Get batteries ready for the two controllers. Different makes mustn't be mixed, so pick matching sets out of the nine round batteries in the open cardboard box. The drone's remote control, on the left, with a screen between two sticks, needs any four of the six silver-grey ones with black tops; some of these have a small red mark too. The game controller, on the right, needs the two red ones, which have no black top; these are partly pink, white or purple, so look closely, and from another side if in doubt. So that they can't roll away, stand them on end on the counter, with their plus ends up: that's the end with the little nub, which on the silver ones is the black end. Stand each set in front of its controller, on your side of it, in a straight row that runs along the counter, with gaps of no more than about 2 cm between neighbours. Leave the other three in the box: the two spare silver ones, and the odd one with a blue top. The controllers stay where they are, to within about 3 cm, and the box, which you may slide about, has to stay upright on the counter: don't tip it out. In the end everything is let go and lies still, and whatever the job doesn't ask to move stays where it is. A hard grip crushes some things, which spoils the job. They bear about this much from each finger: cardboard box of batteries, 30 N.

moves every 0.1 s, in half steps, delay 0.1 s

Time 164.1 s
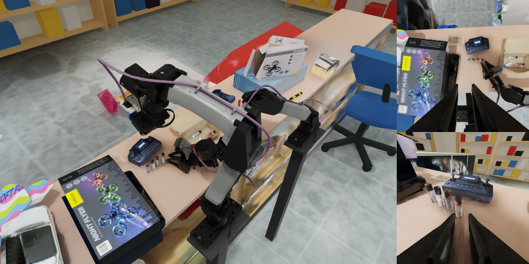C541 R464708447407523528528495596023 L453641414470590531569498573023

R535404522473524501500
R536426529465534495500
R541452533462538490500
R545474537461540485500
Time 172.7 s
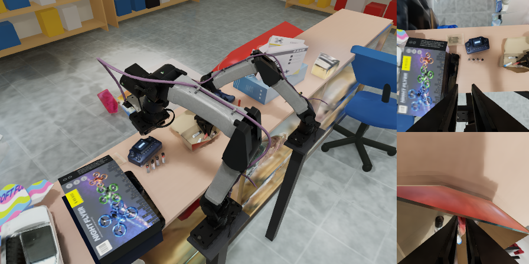C541 R504710485504599484589489456012 L453641414470590531569498573023

R500420500
R504400501
R511388500
R517378500
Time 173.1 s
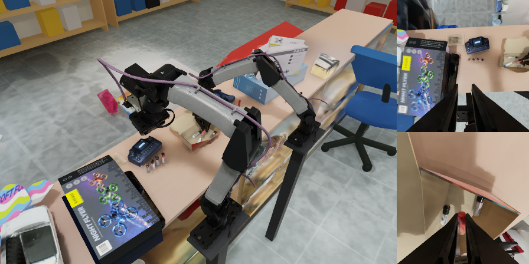C541 R501703486502599484589491456012 L453641414470590531569498573023

R521402499
R525430497500500494490
R528454497499500493490
R524458499
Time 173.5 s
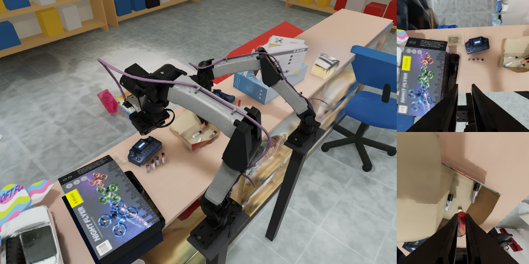C541 R501695486503599484589490456012 L453641414470590531569498573023

R516460499
R511460497
R507462499
R503466500
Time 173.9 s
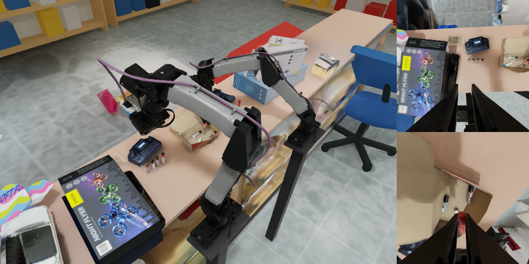C541 R503694486507598484589487456012 L453641414470590531569498573023

R501470499
R499478499
R497490500
hold
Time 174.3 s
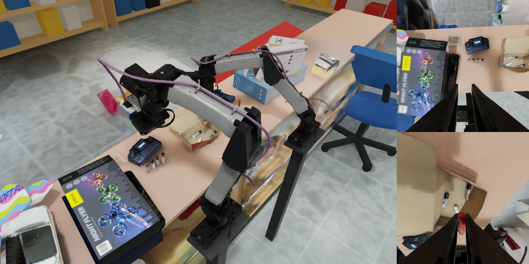C541 R504689485505599484589488456012 L453641414470590531569498573023

R499504499
R499504499
R500506500
R499506501
R499504501
R500504500
R500504500
R500504500
R500504500
R500504500
R500504500
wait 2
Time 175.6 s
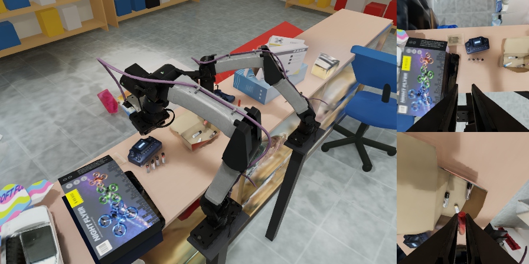C541 R504689486504599484589489456012 L453641414470590531569498573023

hold
R504490507508492503490
R510478513517484509490
R512472521527476513490
R512464527535468519490
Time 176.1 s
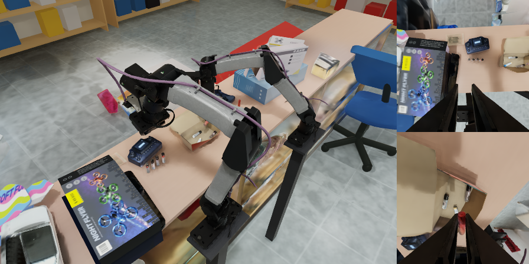C541 R505690486505599486590490458012 L453641414470590531569498573023

R507466530541464522490
R505474534544462522490
R504480541546462522490
R504480547549464522490
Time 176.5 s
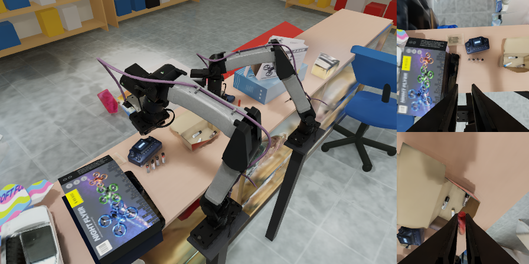C541 R510686489498600503596502472012 L453641414470590531569498573023

R502476551552466522490
R502474554553466523490
R504474558555468522490
R505474562556470520490
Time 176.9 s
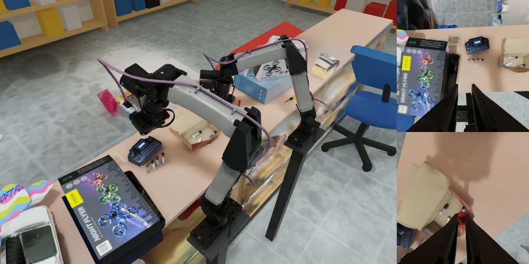C541 R516686495490597522599513490012 L453641414470590531569498573023

R504472564559472520490
R504472567559474520490
R508472568561478519490
R506470569563482519490
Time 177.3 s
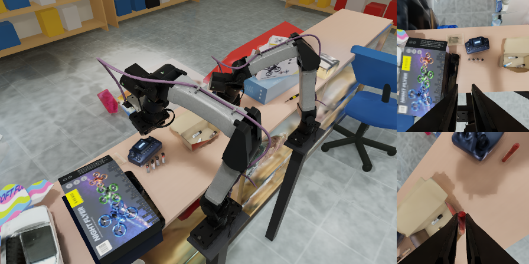C541 R522687503481589542598518507012 L453641414470590531569498573023

R506470572565486518490
R509470572566490516490
R509472572566494513490
R511470574568498512490
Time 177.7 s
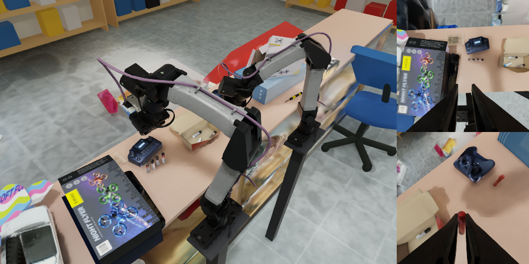C541 R529688512474575561597517520012 L453641414470590531569498573023

R513472574568504512490
R515472572566508511490
R516472571566514511490
R516472571565518509490
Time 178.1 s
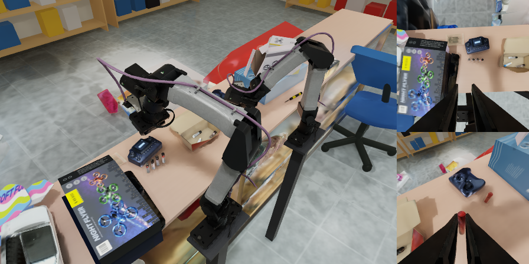C541 R535691521473556579596509527012 L453641414470590531569498573023

R516482565565524506490
R521494561561528502490
R521502555555530502490
R519502548548532506490
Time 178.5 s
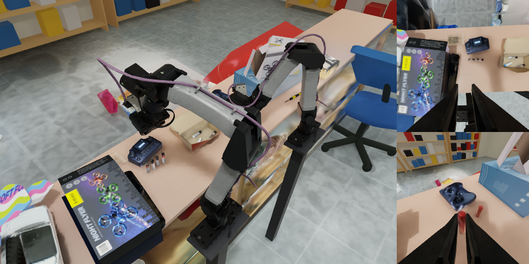C541 R539694530480533592598499521012 L453641414470590531569498573023

R517498540541530508490
R510486527530522510490
R510490518520518512490
R508496514514514511490
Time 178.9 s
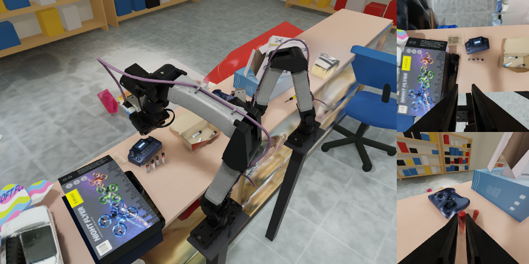C541 R540698535489519598599495512012 L453641414470590531569498573023

R510508513510512507490
R510514513510510504490
R511512511507510504490
R511512511507510504490
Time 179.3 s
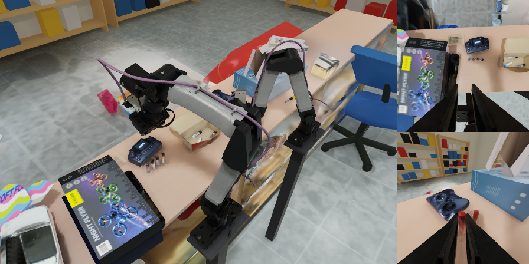C541 R540699536490516598599497510012 L453641414470590531569498573023

R511512511507510504490
R510510510507510504490
R510506510507508504490
R508500509507508504490
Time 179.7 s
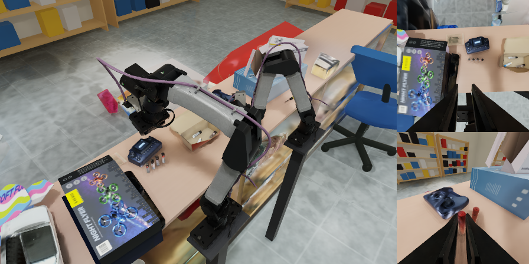C541 R541702537491516598600497509012 L453641414470590531569498573023

R510498507507508504490
R510498507506508503490
R510498507507508501490
R511500506506508500490
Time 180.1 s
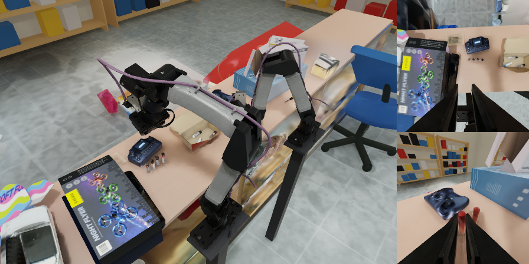C541 R541702537491515598600498509012 L453641414470590531569498573023

R508500506504508501490
R506498503504506501490
hold
hold
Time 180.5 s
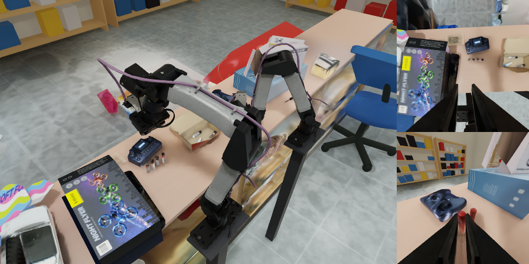C541 R542702538494513599600498506012 L453641414470590531569498573023

R494498500
R494498500
R494500500
R499500499
